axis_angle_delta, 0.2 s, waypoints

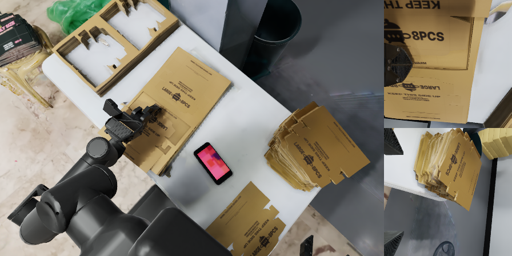R 364 -336 209, 78 20 -59, 26 -97 1, 108. L 336 405 55, 71 9 -70, 69 9 72, 0. Camera 152 38 1095, 20 19 -96, 69 -73 0

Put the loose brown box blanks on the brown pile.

left position: -2.1 -0.5 -0.4; rotation: -0.20 0.95 -0.22 0.9
